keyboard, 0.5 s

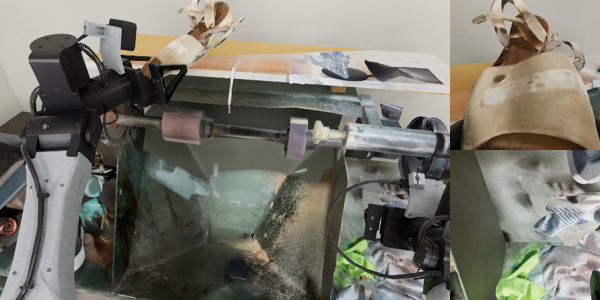R 341 463 370, 14 56 82, 99 1 -17, 98. L -113 213 519, 65 -6 76, 75 -10 -65, 92. Camera 776, 0 62 78, 100 -1 0

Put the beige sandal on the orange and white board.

L> a11 f3 w53 k1 q8 x40
